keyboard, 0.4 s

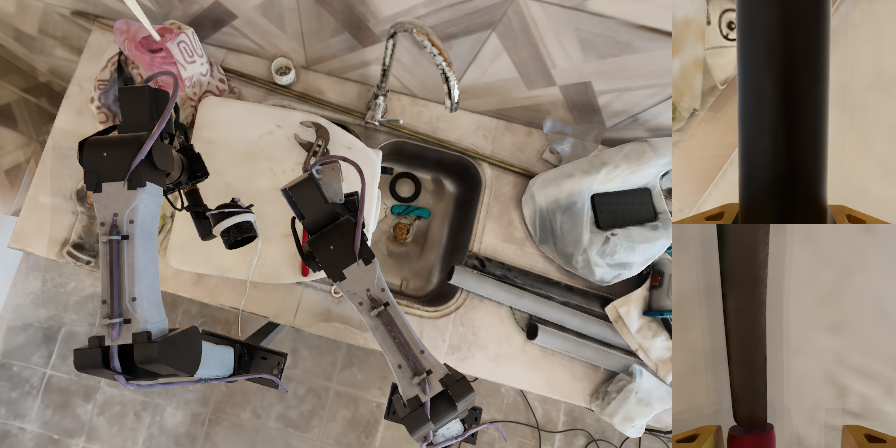R 4 697 131, 10 88 46, 96 -20 17, 39. L -288 647 179, -20 96 18, 90 10 43, 27. Camera 858, 0 99 13, 100 0 0

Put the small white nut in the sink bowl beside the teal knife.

R> d22 r10 s79 i6 q2 j3 z11 L> x27
